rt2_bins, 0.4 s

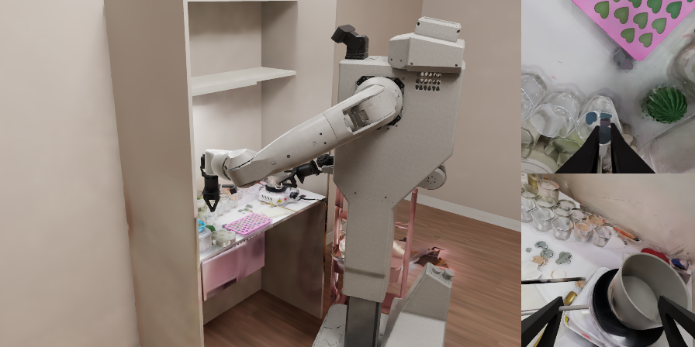R 439 -256 137, 91 0 -41, 13 -95 29, 89. L 642 56 74, 0 0 -100, -36 93 0, 10. Camera -230 1677 897, 35 -87 -34, -93 -38 0

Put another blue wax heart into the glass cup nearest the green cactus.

0 128 128 128 128 128 128 3 129 128 123 128 128 128 243
